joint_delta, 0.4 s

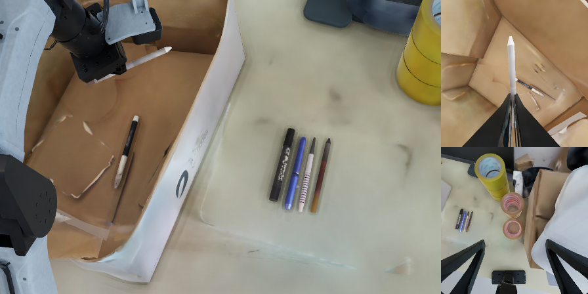R joints -13 76 99 -84 -7 -11, 274 -352 310, 50 1 -87, 0 -100 -1, 98. L joints -4 124 130 -85 9 61, 446 256 178, 16 -18 -97, -90 -42 -7, 7. Camera 0 -1 855, 41 12 -90, 5 -99 -11

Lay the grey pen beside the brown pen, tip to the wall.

R500500500500500500501 L389403482510466264493
